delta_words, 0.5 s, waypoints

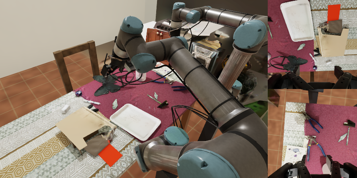R 297 561 1174, 0 100 -1, -65 0 -76, 54. L -103 460 678, -32 89 32, -73 -2 -68, 88. Camera 875, 0 63 78, 100 0 0

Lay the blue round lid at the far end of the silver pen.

R left 104 down 111 away 136 ccw 13
